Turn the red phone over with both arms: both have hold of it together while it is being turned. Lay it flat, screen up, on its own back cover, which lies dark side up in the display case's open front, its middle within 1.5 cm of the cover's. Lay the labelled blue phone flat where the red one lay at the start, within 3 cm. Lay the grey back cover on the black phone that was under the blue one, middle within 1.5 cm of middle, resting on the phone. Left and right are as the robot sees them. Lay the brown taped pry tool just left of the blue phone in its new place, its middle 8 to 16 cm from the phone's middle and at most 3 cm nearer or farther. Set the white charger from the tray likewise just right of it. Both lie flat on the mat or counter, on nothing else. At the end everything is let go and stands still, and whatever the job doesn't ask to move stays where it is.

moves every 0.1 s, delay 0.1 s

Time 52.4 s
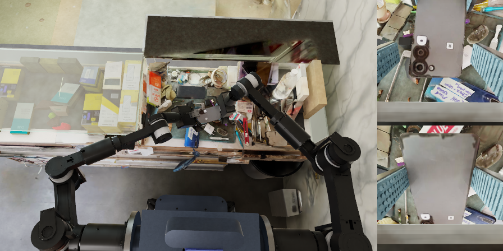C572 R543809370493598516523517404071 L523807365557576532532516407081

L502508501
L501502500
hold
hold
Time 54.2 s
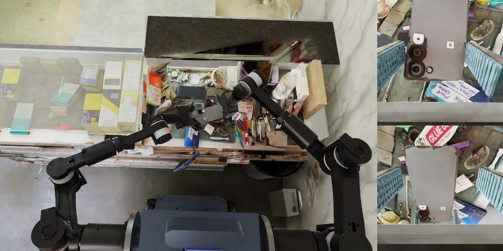C572 R545799365493598516524517404083 L521810366557576532532516407069

R550475478 L466501532505504504490
R553481478 L465501543508506507490
R547487482 L469502549509506508490
R541492485 L472505551509507508490
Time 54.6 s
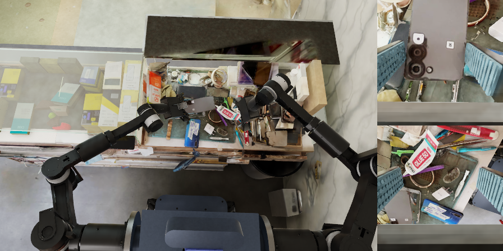C572 R564790356493598516523517404083 L507811381553577536524527407069

R527496490 L478511549509507508490
R517497494 L482515547508507507490
R507499497 L490518534505505504490
R502500499 L496520524502501502490
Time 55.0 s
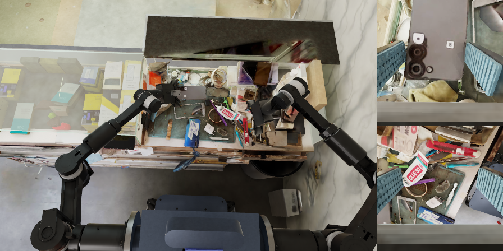C572 R574788352493598516523517404083 L497816402549577541509542410069

L500516512
L502510505
L502505502
L502501501
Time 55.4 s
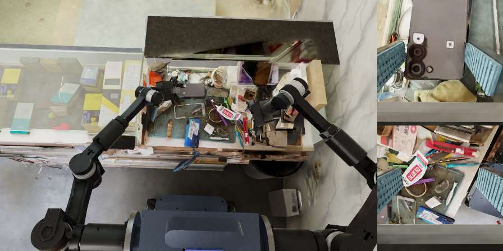C572 R574788351493598516523517404083 L497821407548577542508543410069

L501500500
hold
hold
L500503500501501500490
L501505501502502500490
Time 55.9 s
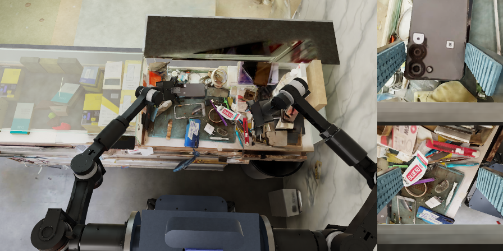C572 R574788351493598516523517404083 L497822407548577542508543410069

L501507501
L501507500
L501504499
hold
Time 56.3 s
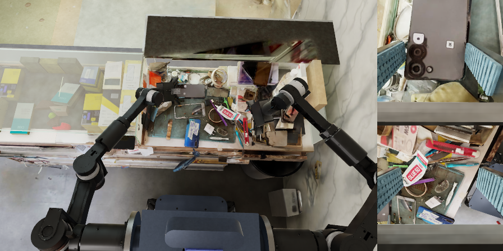C572 R574788351493598516523517404083 L497824408549577542507545411069

hold
hold
L499500500500500500514
L500500500500500500508
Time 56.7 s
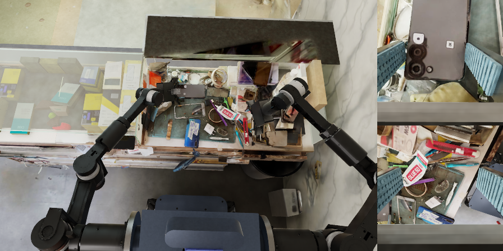C572 R574788351493598516523517404083 L498824408549577542507545411069

L499498498500500500508
L498497497
L493490491
L490483485
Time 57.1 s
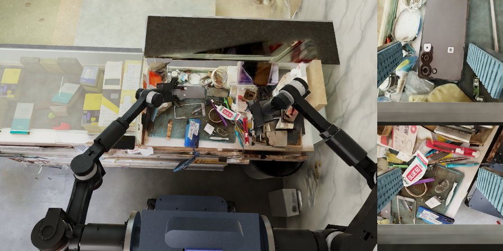C572 R574788351493598516523517404083 L498823405549576541507544410075

L482473477
L479463470
L479463472
L482467476
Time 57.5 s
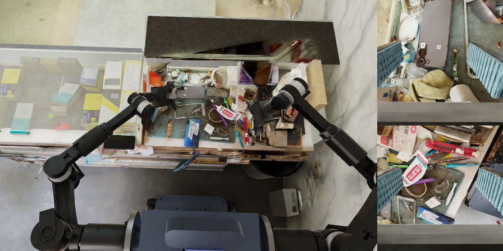C572 R574788351493598516523517404083 L492811395550576541507544410075

L488477484
L492485491
L495493497
L498498499
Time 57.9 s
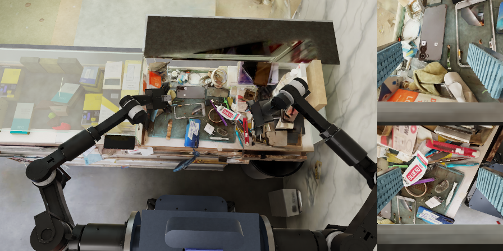C572 R574788351493598516523517404083 L488803389549576541507544411075

hold
hold
hold
hold
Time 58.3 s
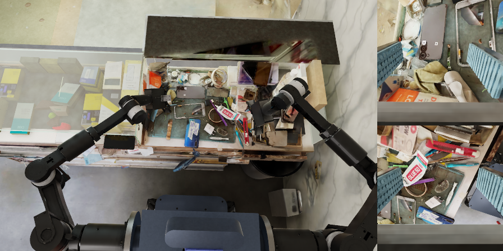C572 R574788351493598516523517404083 L488802389549576541507544411075

hold
hold
hold
hold
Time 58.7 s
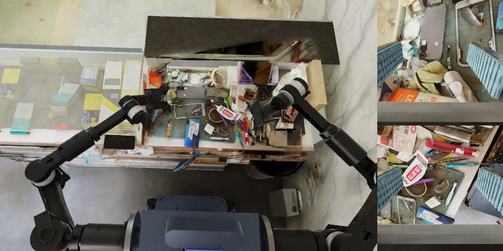C572 R574788351493598516523517404083 L488802389549576541507544411075

hold
hold
hold
hold
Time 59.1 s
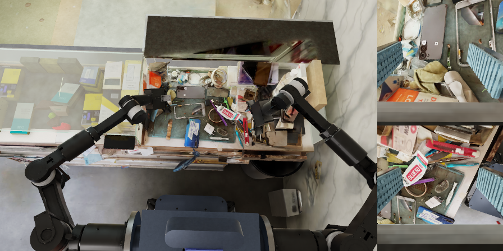C572 R574788351493598516523517404083 L488802389549576541507544411075

done
